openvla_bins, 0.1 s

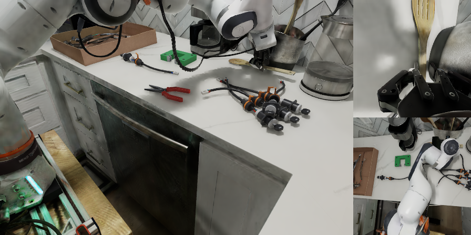R 353 -213 910, 37 47 80, 63 -76 16, 29. Camera 392, -2 -81 -58

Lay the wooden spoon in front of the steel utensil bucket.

127 127 126 128 128 128 103
